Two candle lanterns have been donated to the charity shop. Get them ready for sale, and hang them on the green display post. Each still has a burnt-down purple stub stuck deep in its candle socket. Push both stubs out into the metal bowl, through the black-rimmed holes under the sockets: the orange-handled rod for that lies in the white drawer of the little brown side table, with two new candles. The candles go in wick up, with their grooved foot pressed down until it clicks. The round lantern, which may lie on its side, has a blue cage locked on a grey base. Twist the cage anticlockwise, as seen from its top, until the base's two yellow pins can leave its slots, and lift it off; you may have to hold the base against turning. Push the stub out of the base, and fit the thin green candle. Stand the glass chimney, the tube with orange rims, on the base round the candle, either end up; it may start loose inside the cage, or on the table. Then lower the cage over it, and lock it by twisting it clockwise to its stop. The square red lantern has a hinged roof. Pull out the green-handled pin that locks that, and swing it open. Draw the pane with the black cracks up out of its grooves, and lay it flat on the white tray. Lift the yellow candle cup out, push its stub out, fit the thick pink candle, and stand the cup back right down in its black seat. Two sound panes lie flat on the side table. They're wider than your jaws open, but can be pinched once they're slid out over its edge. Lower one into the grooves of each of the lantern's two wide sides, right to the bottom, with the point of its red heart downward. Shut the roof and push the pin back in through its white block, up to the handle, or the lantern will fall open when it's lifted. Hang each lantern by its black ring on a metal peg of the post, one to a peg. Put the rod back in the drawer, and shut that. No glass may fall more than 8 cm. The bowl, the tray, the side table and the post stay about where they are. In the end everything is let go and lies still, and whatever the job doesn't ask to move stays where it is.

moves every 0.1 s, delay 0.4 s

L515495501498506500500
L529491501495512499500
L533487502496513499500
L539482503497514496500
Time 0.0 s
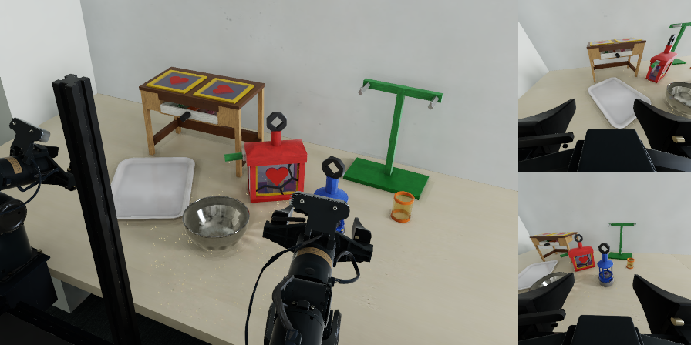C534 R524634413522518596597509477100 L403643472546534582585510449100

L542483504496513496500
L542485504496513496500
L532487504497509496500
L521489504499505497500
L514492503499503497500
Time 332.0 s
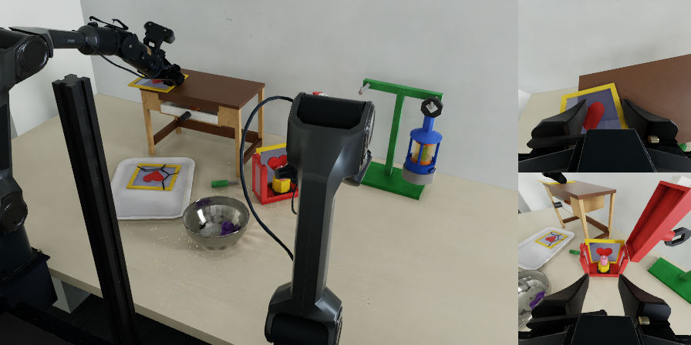C534 R519651477470553579594500535049 L443631552532564570584516448060

L511460501505501497500
L512458503506501495500
L507462498506501493500
L503465494505501492500
L494471485503501490480
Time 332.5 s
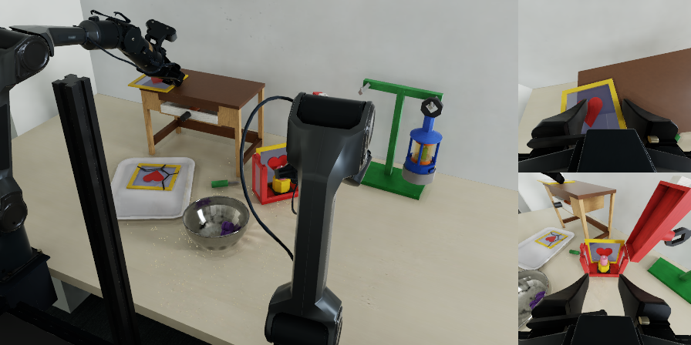C534 R519651477470553579594500535049 L442630550527570566583517447059

L485478477501501489480
L479482473500500488489
L487479483502500489500
L489481486503499488500
L486484484502498487500
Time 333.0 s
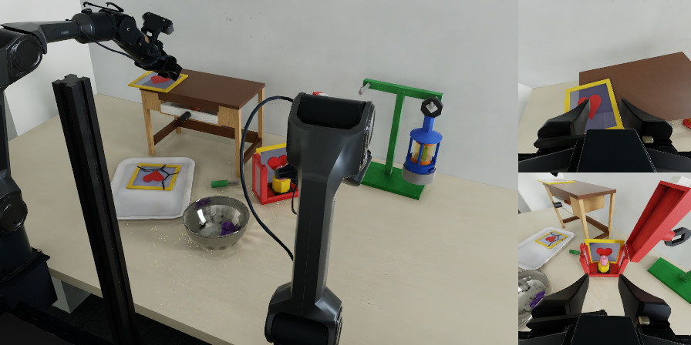C534 R519651477470553579594500535049 L441626545530571563583513446046

L481489480501497486500
L487485489503497488500
L486490495501497487500
L483497497497496484500
L486495500498497487500
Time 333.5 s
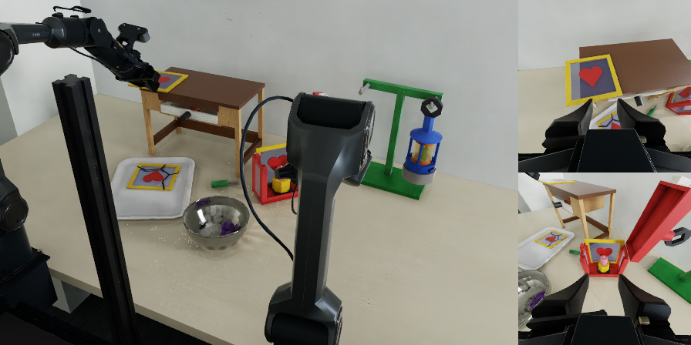C534 R519651477470553579594500535049 L431629533537575556584499446040

L489497506496497486500
L490497513494496484500
L488501517491496482500
L487502520490495481500
L489496520491495480500
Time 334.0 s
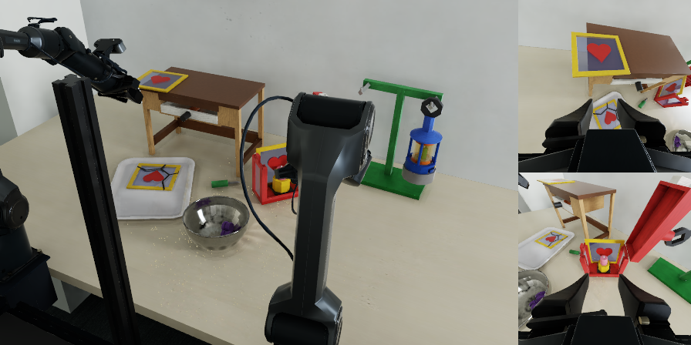C534 R519651477470553579594500535049 L423635527546574549584481449040

L490492519492494480500
L491487517492493480500
L491484515493491480500
L492481515493490480500
L494479515493488480500
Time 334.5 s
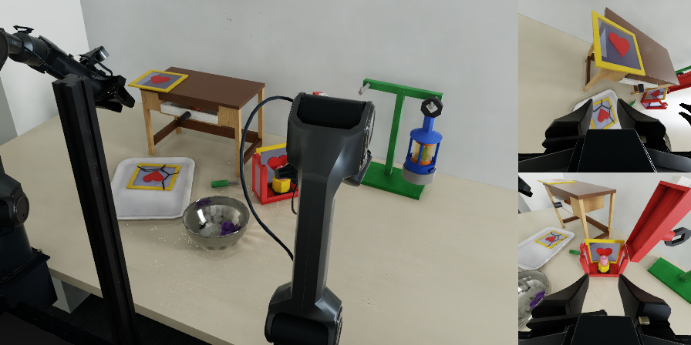C534 R519651477470553579594500535049 L418640529561570537579452461040

L495478516493487480500
L496477517492487481500
L497479518492486481500
L498481518491486482500
L499483519491486483500
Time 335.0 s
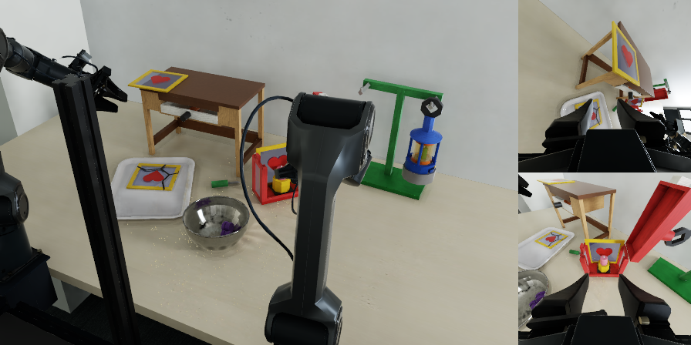C534 R519651477470553579594500535049 L414639532575557534565427478040

L500486518491487485500
L500489516493489488500
L500490515493490489500
L500491516493490489500
L499492515493490489500
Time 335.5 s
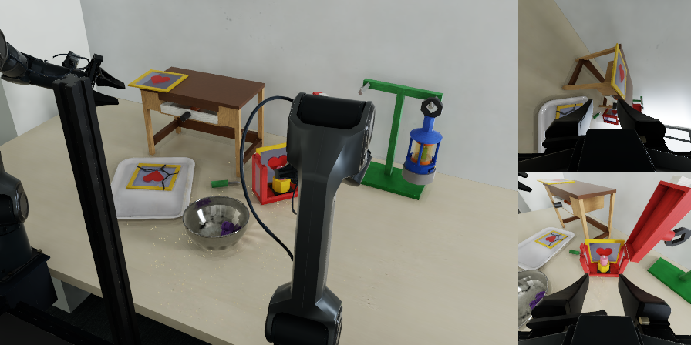C534 R519651477470553579594500535049 L414634536581542540545411502040

L499492513496492492500
L499492510499494496500
L499492508501496499500
L499492507502497500500
L499492508502497500500
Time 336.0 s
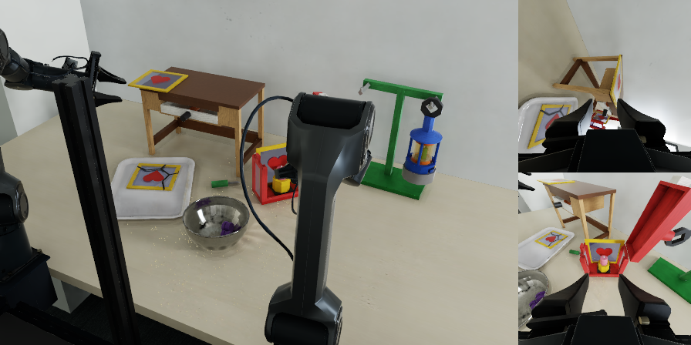C534 R519651477470553579594500535049 L414634539582536544533407516040

L499492508502497500500
L499492507502498500500
L499493506
L499495504
L499497502
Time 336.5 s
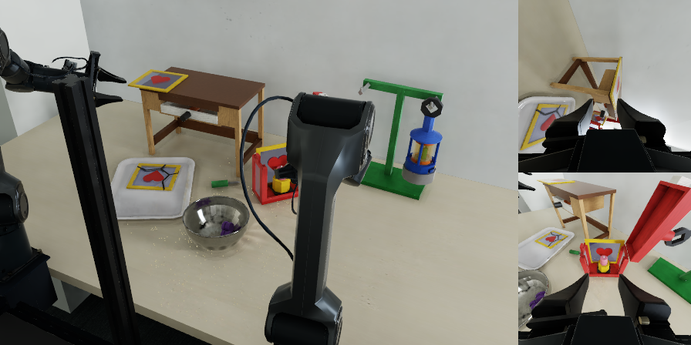C534 R519651477470553579594500535049 L414634540582535545529406518040

L499498501
hold
hold
hold
hold
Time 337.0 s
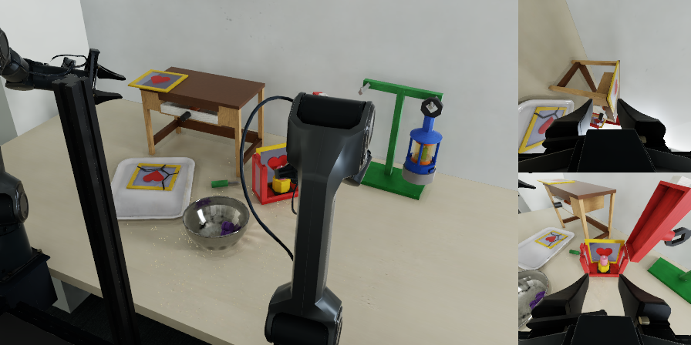C534 R519651477470553579594500535049 L413633541581534547529406518040

hold
L507500503
L513500506
L511500505
L511502506
L511504506
L511505507
L508506505
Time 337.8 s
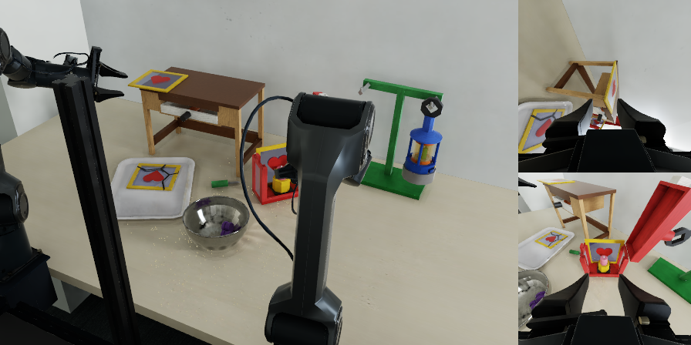C534 R519651477470553579594500535049 L415631542581534547530406516040

L507506505
L507506505
L508506505
L508506505
L507506505
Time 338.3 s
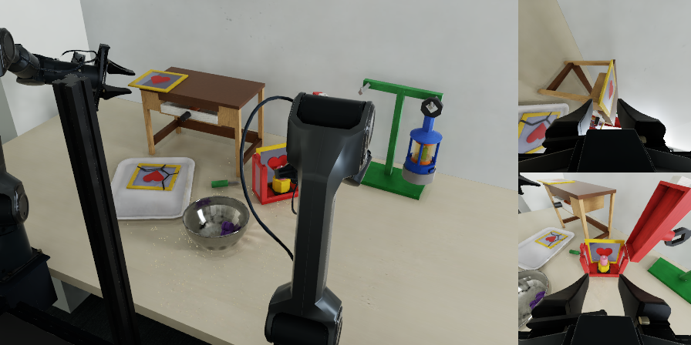C534 R519651477470553579594500535049 L419631544581533547530406515040

L505506504
L503506502
L501506501
L501506501
L501506501
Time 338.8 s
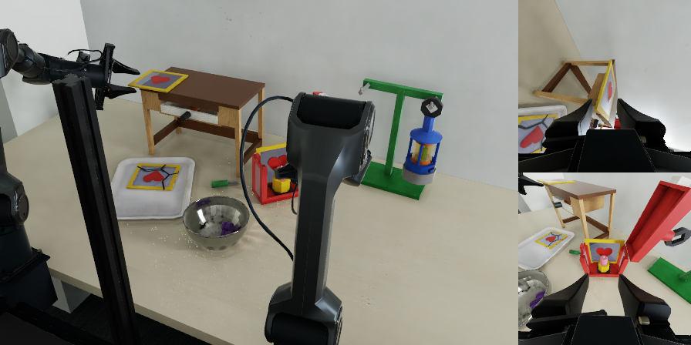C534 R519651477470553579594500535049 L422631546581533548530406515040

L500506501
L500505501
L500503501
hold
hold
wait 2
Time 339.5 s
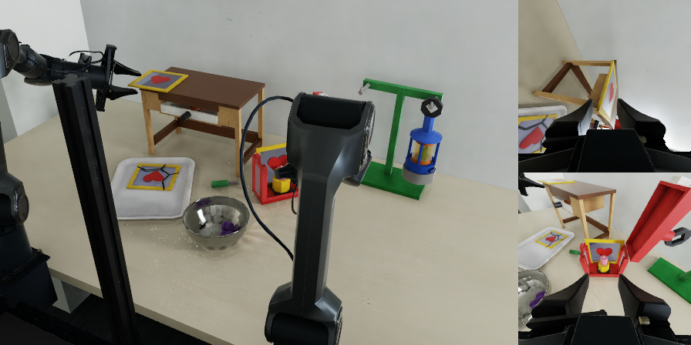C534 R519651477470553579594500535049 L422632546581534547530406517040

L501494500500500501471
L502489500500500501471
L503484500500500501483
L504481499
L504478499
L504478499
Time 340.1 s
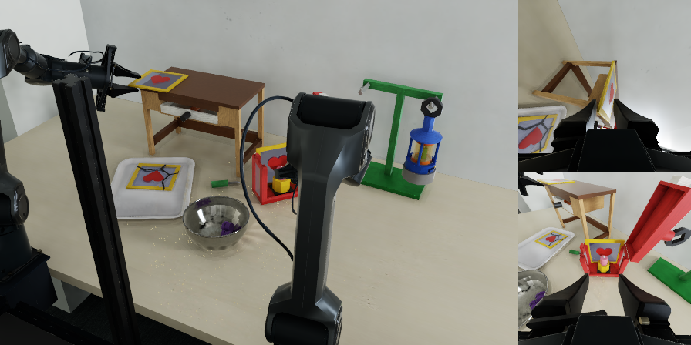C534 R519651477470553579594500535049 L422632547581534548529406518021

L503478499
L503478499
L502483498
L501489497
L500493497
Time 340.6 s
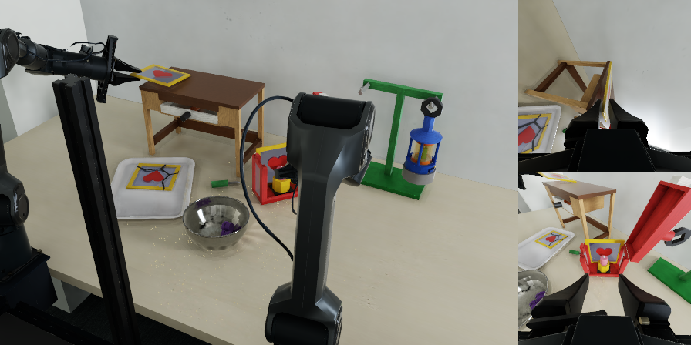C534 R519651477470553579594500535049 L423626548581535548529406519012

L500495498
L500495498502501501487
L500494498502501501487
L500495498502501501495
L499501498
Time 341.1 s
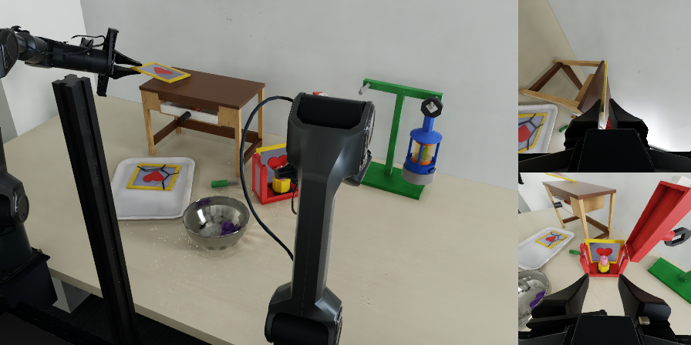C534 R519651477470553579594500535049 L424623548581535547529406519012

hold
L500489499
L500478498
L503475499499495500496
L506474499499490500496
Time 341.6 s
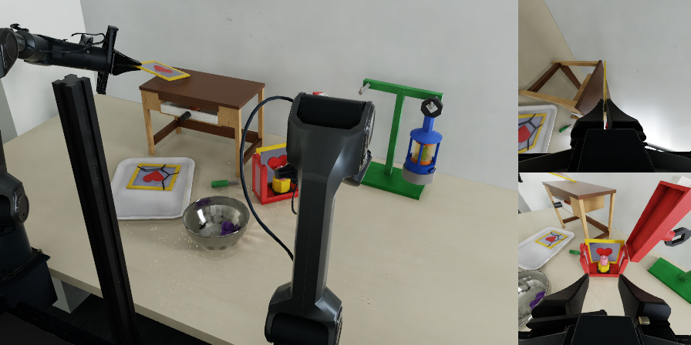C534 R519651477470553579594500535049 L424621548581534548530406517004

L510482499499483500496
L511490499498478500496
L510497499498476500496
L508498500498474499496
L506497499499473499496
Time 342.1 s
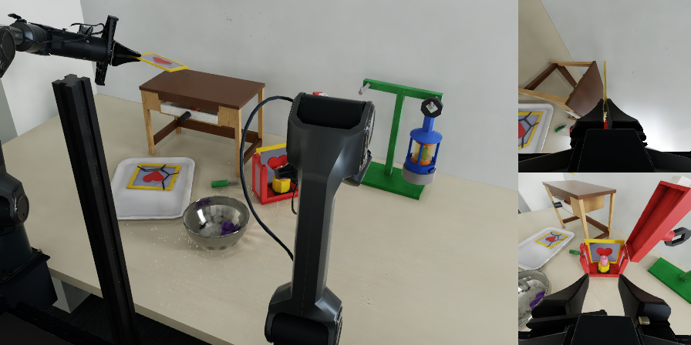C534 R519651477470553579594500535049 L425615547577536552531407519004

L505498498499473498496
L503499496500473498496
L502501495500473498496
L500503493501472498496
L499504492501472498496
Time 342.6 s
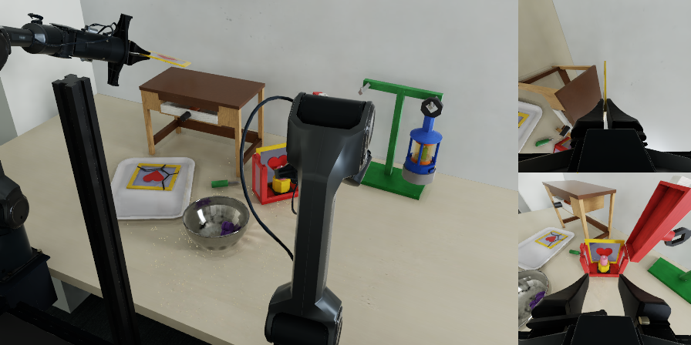C534 R519651477470553579594500535049 L431613545557539572527408529004

L498504491503473497496
L497505490504474498496
L496509489504474498496
L496511490503477499496
L495511492503481500496
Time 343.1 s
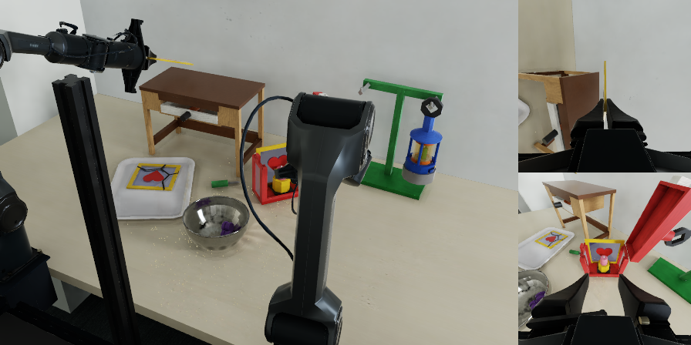C534 R519651477470553579594500535049 L434614541527537589513407534004

L495508493503484500496
L495505494503486500496
L496503494504487500496
L497503494504487499496
L497502495504488499496
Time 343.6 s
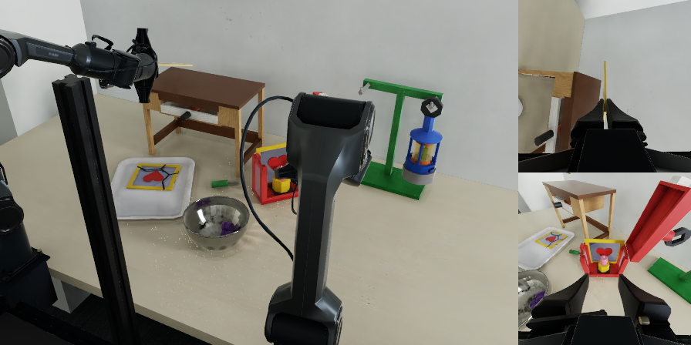C534 R519651477470553579594500535049 L435617537505533594503406533004

L497501497503492500496
L497499499502495500496
L497499501501497501496
L498499501
L498499501
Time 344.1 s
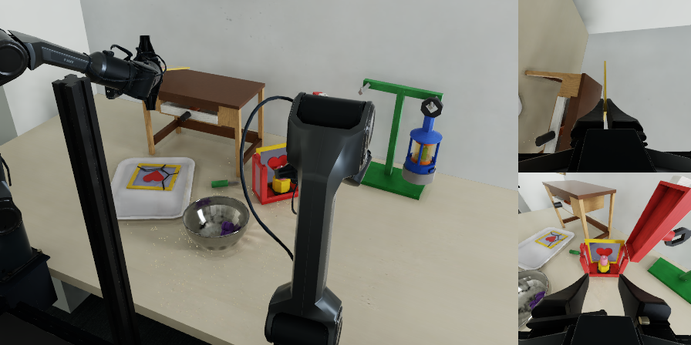C534 R519651477470553579594500535049 L435619534491529595498404529004

L498499501
L498499501
hold
hold
hold
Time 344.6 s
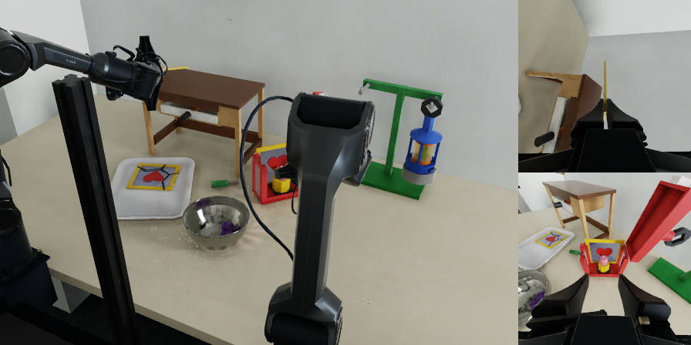C534 R519651477470553579594500535049 L434619534488529595497404529004

hold
L503504499
L505508497
L505510497
L504511497
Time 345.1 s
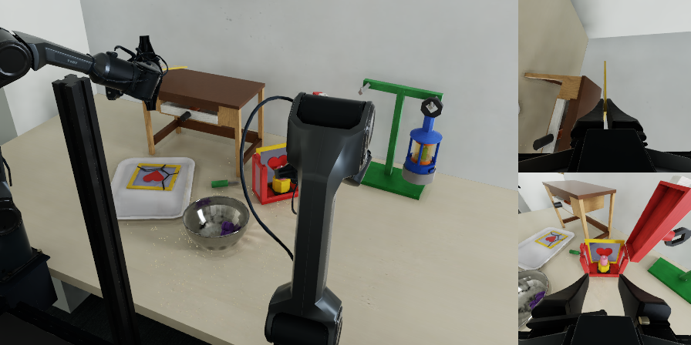C534 R519651477470553579594500535049 L434619534487528595497404528004

L501510498501499499496
L499511499
L498508500
L498505500
L498503499
L498503499
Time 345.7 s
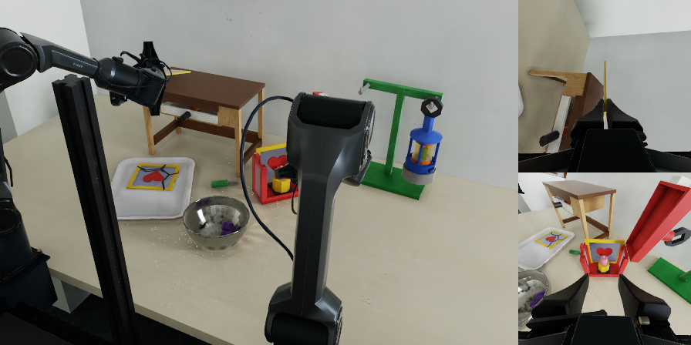C534 R519651477470553579594500535049 L436622533487528595497404528004

L498503499500500501514
L499502500500500501509
L499501500500500500506
hold
hold
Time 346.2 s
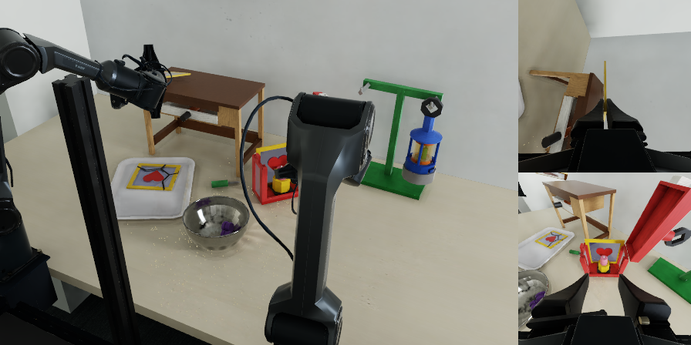C534 R519651477470553579594500535049 L436623533487528595496404528005

hold
L500505499499500500522
L501510499499500500522
L501513498500500500513
L502515498
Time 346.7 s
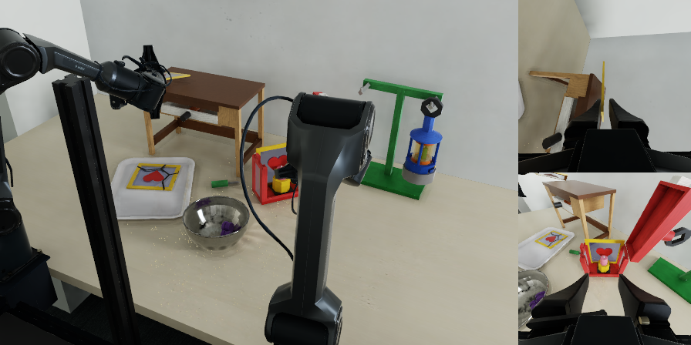C534 R519651477470553579594500535049 L435623533487528595497404527013

L502515498
L502514498
L502513497
L501513497
L501509498
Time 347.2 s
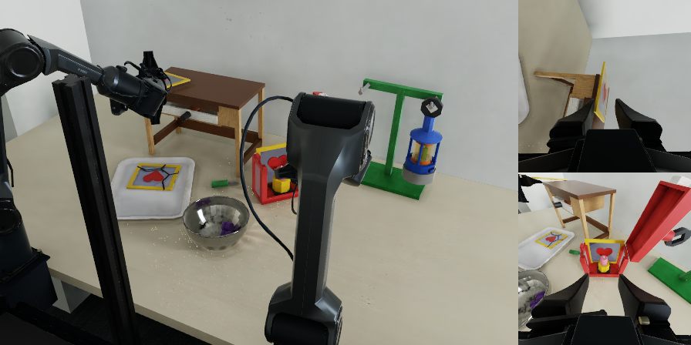C534 R519651477470553579594500535049 L435627532486528595497404528034

L501506499
L502504492
L503503485
L503503480
L502502479
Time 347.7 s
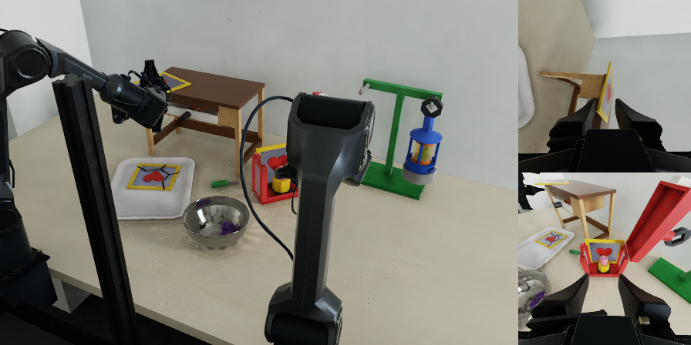C534 R519651477470553579594500535049 L435632532487527595496404527034

L499500479498499499500
L497499480497499499500
L489500481492503501505
L482500481487507503505
L477506486483511505500
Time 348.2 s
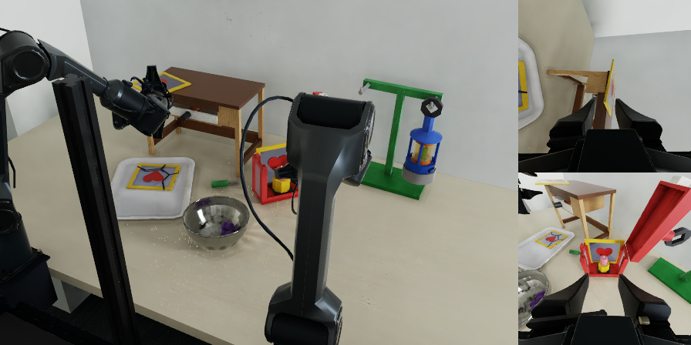C534 R519651477470553579594500535049 L437633526488527595498404527034

L476511490481514505500
L476519500480516505500
L478523506480518505500
L480525516483521503500
L483525521485523501500
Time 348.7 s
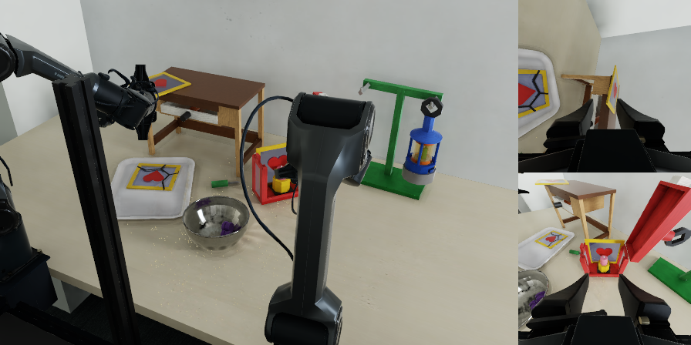C534 R519651477470553579594500535049 L431632519493538592503408538039

L485521526489525499500
L487515528493527498500
L488509526497528495500
L490502524501528494500
L491492519506528492500
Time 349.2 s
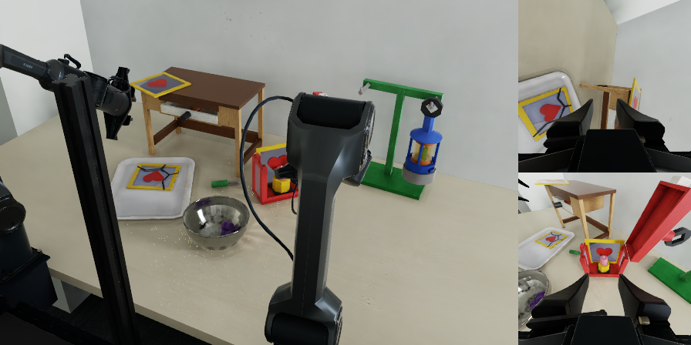C534 R519651477470553579594500535049 L420641525510559580519420557039

L490486515508526490500
L492479511510525488500
L494475509512524487500
L501472509513523487500
L506470510514523487500
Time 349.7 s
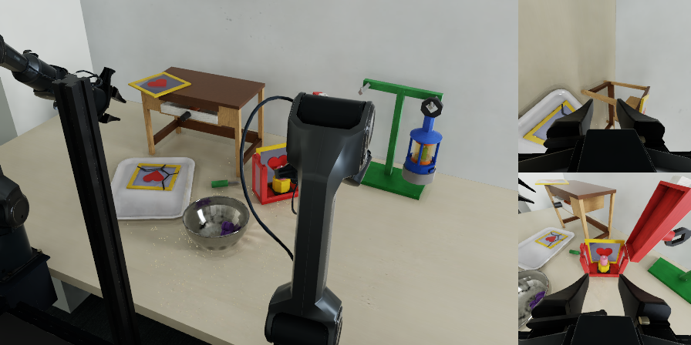C534 R519651477470553579594500535049 L411645535538561569533421551039

L510474510511519489500
L511480508509514492500
L511485506507510493500
L510487506506508494500
L508487506505507494500
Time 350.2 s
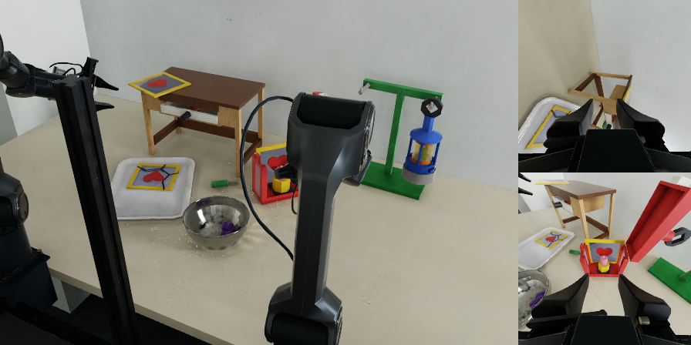C534 R519651477470553579594500535049 L408638540566544561532410531039

L508486507505507494500
L507486506505506494500
L505488504504505495500
L503490502504503496500
L502491502503502497500
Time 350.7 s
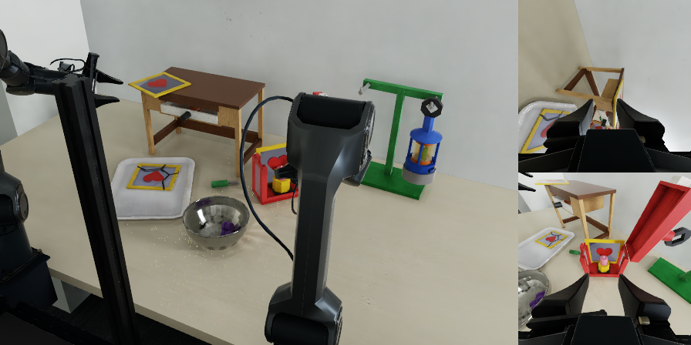C534 R519651477470553579594500535049 L411635542575537555530407522039

L502491501503502497500
L502491501503501497500
L502493501502501498500
L501495501
L500497501
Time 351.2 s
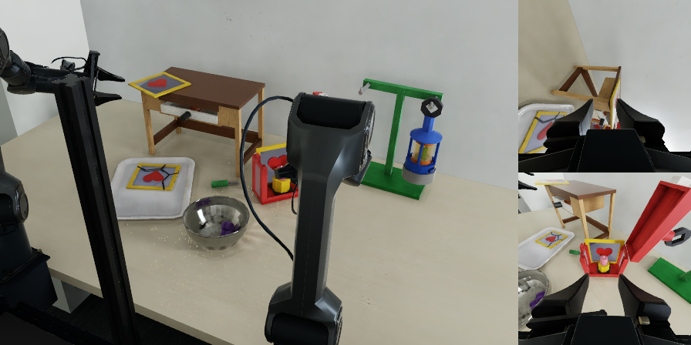C534 R519651477470553579594500535049 L412634543578534553528406519039

hold
hold
hold
hold
L508500503
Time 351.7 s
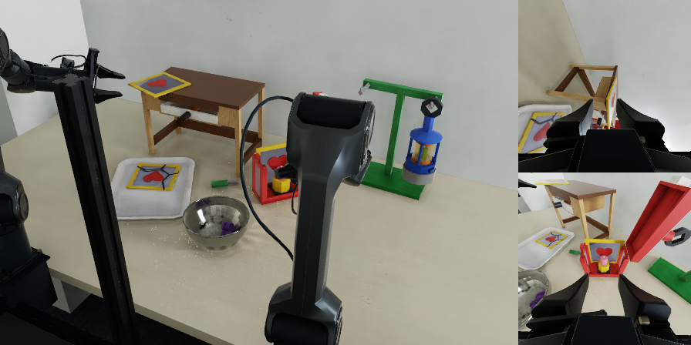C534 R519651477470553579594500535049 L413632543579532552527405517039

L514501506
L516501508500498500500
L513502506
L510502506
L508503506
L508503507
L508503507
L508502507
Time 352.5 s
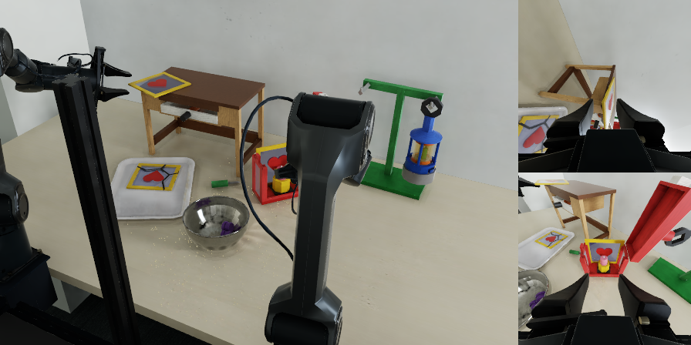C534 R519651477470553579594500535049 L417632545579530553525405516039

L508502506
L506502505
L504502503
L502502502
L501502502
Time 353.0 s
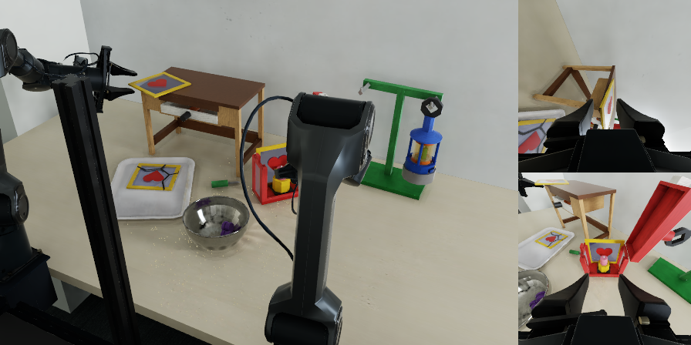C534 R519651477470553579594500535049 L420632547579530553526405516039

L501502501
L501502501
L501502501
hold
hold
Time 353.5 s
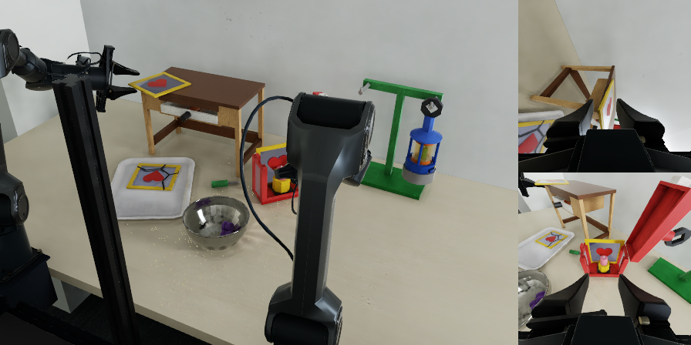C534 R519651477470553579594500535049 L421632548579530554526405516039

hold
hold
L501494500499500500472
L501489500499500500472
L502484501500501500484
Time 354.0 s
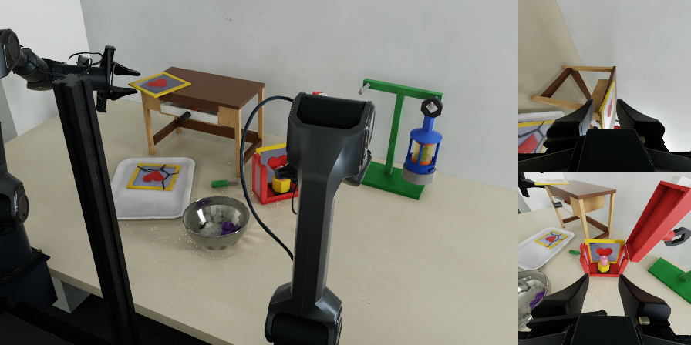C534 R519651477470553579594500535049 L421633548578531554526405517039

L503480500
L504477499
L504476498
L503483498
L502489498
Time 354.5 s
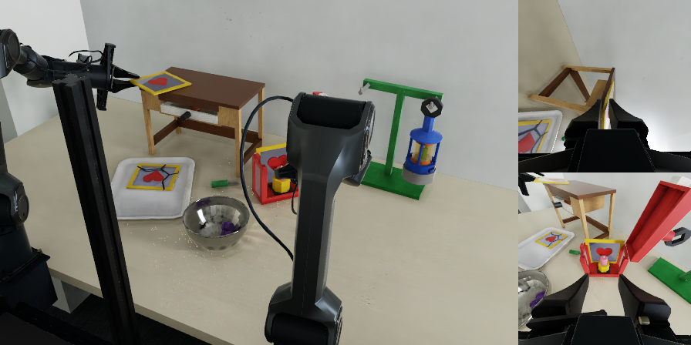C534 R519651477470553579594500535049 L421631549578532554525405520012

L501494498
L501495498
L501494498502501501487
L500495498502501501487
L500496498
